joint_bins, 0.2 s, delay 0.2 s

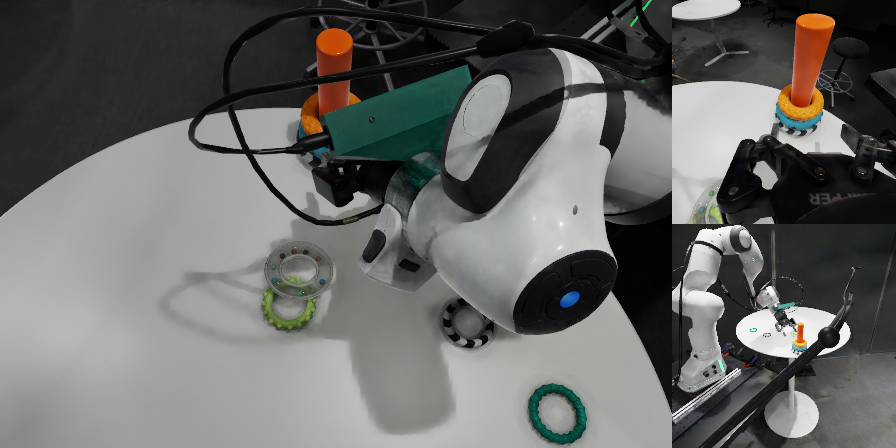R joints 8 32 -8 -120 -52 117 -30, 476 -170 92, -26 -76 -59, -95 32 0, 88. Camera 729 62 573, -30 -32 -90, -75 66 1

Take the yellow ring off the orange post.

126 130 124 126 124 134 129 255
